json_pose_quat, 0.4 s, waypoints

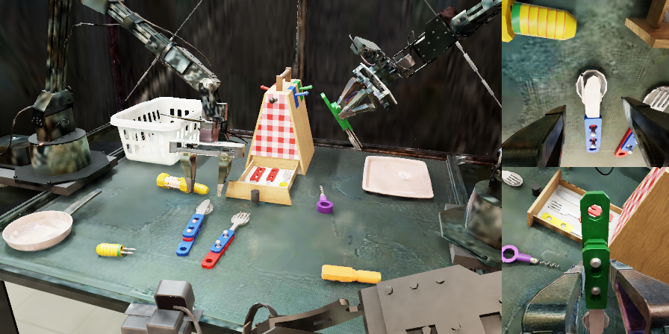R 192 -155 178, -25 75 -62, 86 46 21, 21. L -27 85 49, -21 -4 -98, 18 -98 0, 50. Camera -727 -251 432, 87 29 -40, 32 -95 0
{"right": {"position": [0.192, -0.155, 0.178], "rotation": [0.317, -0.420, -0.794, -0.303], "gripper": 0.021}, "left": {"position": [-0.027, 0.085, 0.049], "rotation": [0.011, 0.990, 0.088, -0.106], "gripper": 0.050}}

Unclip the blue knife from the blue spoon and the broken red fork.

{"right": {"position": [0.342, -0.117, 0.153], "rotation": [0.429, -0.540, -0.605, -0.398], "gripper": 0.000}}
